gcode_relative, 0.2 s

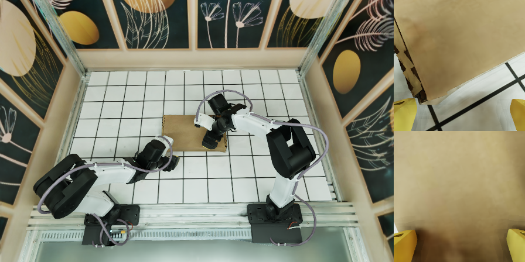R 313 -67 64, 14 36 -92, 94 -35 1, 78. L 246 114 32, 60 -32 -73, -47 -88 0, 79. Camera -167 -8 963, 49 -1 -87, -1 -100 0

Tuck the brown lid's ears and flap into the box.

T1 G91 G1 X0.4 Y-0.6 Z0.0 A-0.2 B0.1 C0.1 S77.7
T2 G91 G1 X0.0 Y0.0 Z0.0 A0.0 B0.0 C0.0 S79.7
